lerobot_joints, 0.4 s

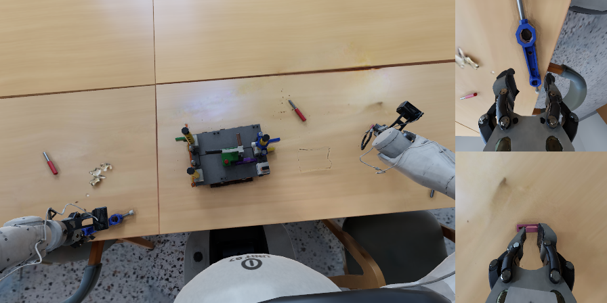R joints 14 -30 -59 -77 68 30 -15, 447 -590 33, 42 -46 -78, -74 -67 0, 23. L joints -49 -43 122 -107 47 -6 13, 193 509 70, 1 -7 -100, -99 -15 0, 56. Camera 238 32 909, 20 -2 -98, -9 -100 0
{"right_j1.pos": 13.6, "right_j2.pos": -29.7, "right_j3.pos": -59.0, "right_j4.pos": -77.4, "right_j5.pos": 67.7, "right_j6.pos": 30.1, "right_j7.pos": -14.8, "right_grip.pos": 19, "left_j1.pos": -48.9, "left_j2.pos": -43.5, "left_j3.pos": 122.1, "left_j4.pos": -107.0, "left_j5.pos": 47.3, "left_j6.pos": -5.5, "left_j7.pos": 12.8, "left_grip.pos": 47}

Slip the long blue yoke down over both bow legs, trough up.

{"right_j1.pos": 13.6, "right_j2.pos": -29.7, "right_j3.pos": -59.0, "right_j4.pos": -77.4, "right_j5.pos": 67.7, "right_j6.pos": 30.1, "right_j7.pos": -14.8, "right_grip.pos": 0, "left_j1.pos": -42.2, "left_j2.pos": -37.8, "left_j3.pos": 115.1, "left_j4.pos": -103.9, "left_j5.pos": 41.6, "left_j6.pos": -5.9, "left_j7.pos": 7.8, "left_grip.pos": 46}
